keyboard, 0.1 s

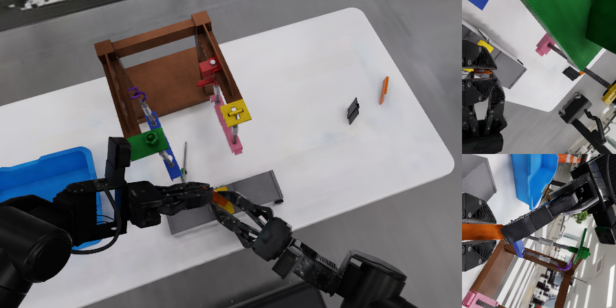R -22 689 151, -80 11 59, 54 -32 78, 22. L -53 666 164, 82 51 28, 56 -56 -61, 10. Camera 817, 0 94 35, 100 0 0

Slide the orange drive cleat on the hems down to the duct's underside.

R> x22 L> d1 x10
